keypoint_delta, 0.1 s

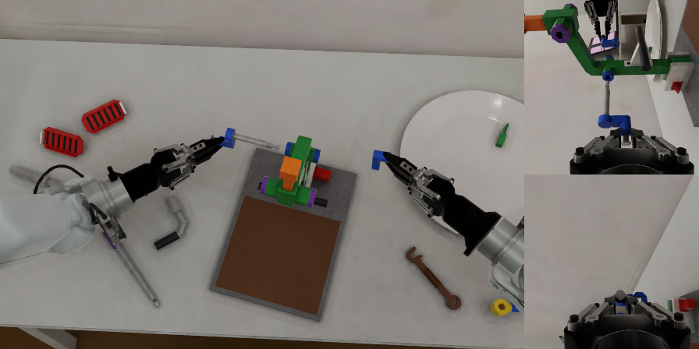R 202 902 443, -71 8 70, 14 99 3, 16. L -74 952 497, 87 0 49, 0 100 0, 16. Camera 1092, 0 91 42, 100 0 0

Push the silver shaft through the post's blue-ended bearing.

R491500491506507503499476502 L501500501500484501500515501
